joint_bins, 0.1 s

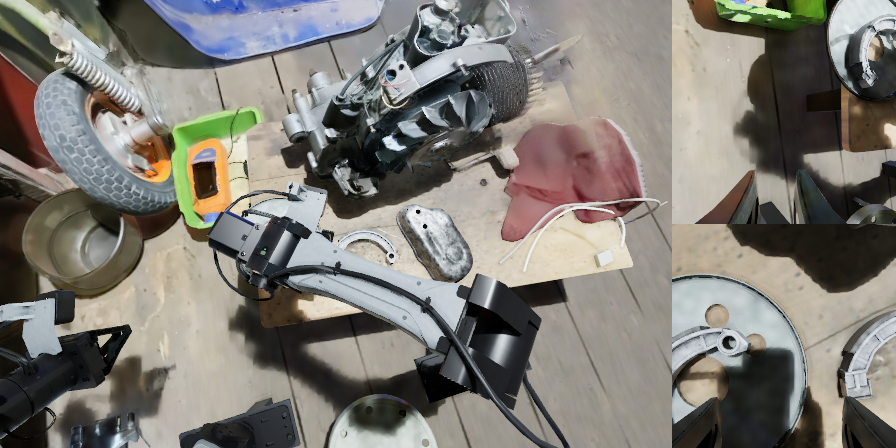R joints 48 111 89 -62 24 77, 309 13 100, 37 -21 -91, -49 -87 0, 61. L joints 46 81 69 -79 34 48, 227 326 174, 40 -40 -83, -12 -92 38, 20. Camera 144 1 750, 26 -7 -96, -28 -96 0

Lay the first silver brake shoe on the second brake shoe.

125 115 113 133 128 122 161 128 128 128 128 128 128 53
